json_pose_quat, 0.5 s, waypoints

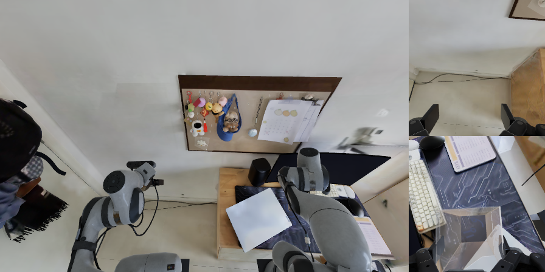R 333 -473 276, -12 -32 -94, -91 41 -2, 82. L 346 363 388, 47 -1 -88, 2 -100 2, 89. Camera -63 75 1153, 70 1 -71, 0 -100 -2
{"right": {"position": [0.333, -0.473, 0.276], "rotation": [0.139, 0.532, -0.829, 0.102], "gripper": 0.082}, "left": {"position": [0.346, 0.363, 0.388], "rotation": [0.006, 0.971, 0.013, 0.240], "gripper": 0.089}}

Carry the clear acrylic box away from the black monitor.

{"right": {"position": [0.378, -0.323, 0.305], "rotation": [0.118, 0.650, -0.744, 0.102], "gripper": 0.041}}
